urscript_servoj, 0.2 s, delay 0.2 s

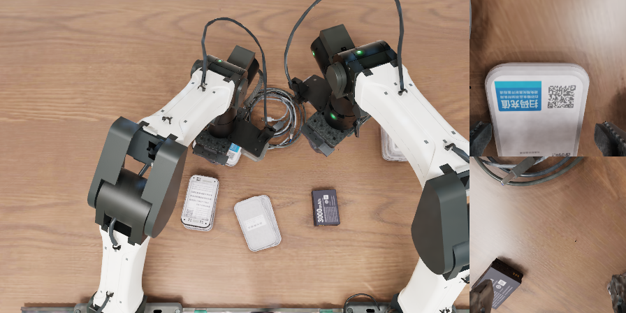R joints 20 111 89 -70 -1 -23, 338 -132 108, -2 0 -100, 67 -74 -1, 79. L joints -26 125 92 -62 0 87, 349 80 29, -8 4 -100, -92 39 9, 67. Camera 26 38 890, 33 2 -95, 0 -100 -2
servoj([0.3450, 1.9316, 1.5570, -1.2165, -0.0149, -0.4061]) # right
rq_move(47) # right
servoj([-0.4564, 2.1856, 1.6086, -1.0799, 0.0053, 1.5177]) # left
rq_move(78) # left

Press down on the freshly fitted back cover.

rq_move(48) # right
servoj([-0.4564, 2.1856, 1.6086, -1.0904, 0.0053, 1.5177]) # left
rq_move(79) # left
